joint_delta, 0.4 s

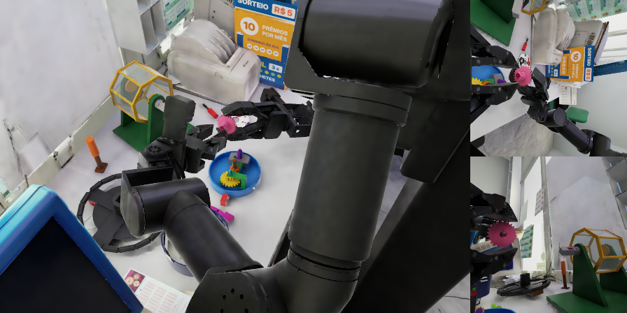R joints 15 -19 31 -79 -91 15 57, 293 -2 167, 66 69 29, 14 27 -95, 51. L joints 4 45 -25 -108 14 1 -59, 284 52 184, -3 -90 -44, -100 3 1, 28. Camera -21 596 847, 27 -58 -77, -90 -43 0

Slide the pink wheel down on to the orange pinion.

R500500500500500500500489 L497488489498484507514501
